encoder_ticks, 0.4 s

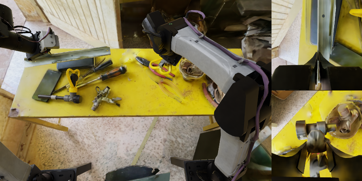R joints 26 125 108 -59 44 67, 458 -197 106, 46 -55 -70, -75 -66 4, 46. L joints 9 123 107 -56 29 90, 490 333 101, 34 -44 -83, -94 -15 -30, 2. Camera 96 -5 613, 38 -4 -92, -5 -100 3
2341,3468,3274,1377,2552,2814,46,2149,3442,3260,1411,2380,3068,2

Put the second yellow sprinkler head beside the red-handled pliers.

2425,3334,3112,1480,2530,2769,0,2071,3410,3227,1464,2347,3004,0
